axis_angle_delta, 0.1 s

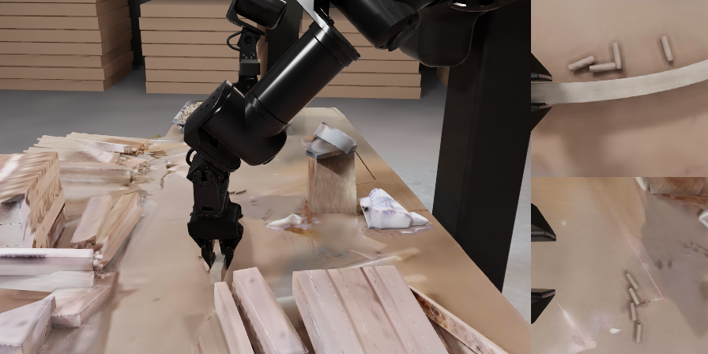R 381 -187 134, 2 19 -98, 100 -6 1, 45. L 480 315 46, -6 -22 -97, -98 22 1, 19. Camera 509 1227 580, -11 -92 -38, -99 12 0

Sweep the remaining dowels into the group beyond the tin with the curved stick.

right gripper: 4.5
left position: -0.9 -0.2 2.8; rotation: -0.57 -0.81 -0.08 0.7; gripper: 0.0
